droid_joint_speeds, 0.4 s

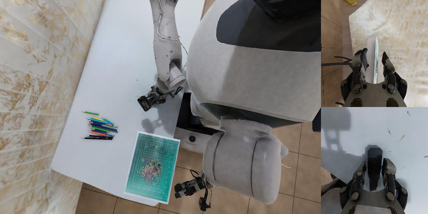R joints -16 -76 -31 -109 2 57 24, 231 48 18, 26 27 -93, 71 -71 -1, 45. L joints 122 -103 -134 -63 -35 -53 -39, 33 494 4, 81 58 -11, 9 6 99, 39. Camera 170 210 851, 3 -15 -99, -98 -18 0

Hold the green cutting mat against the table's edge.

[0.02, 0.03, -0.01, -0.01, -0.01, -0.03, 0.00, 0.68, -0.06, 0.04, 0.00, 0.08, -0.03, -0.06, -0.05, 0.67]
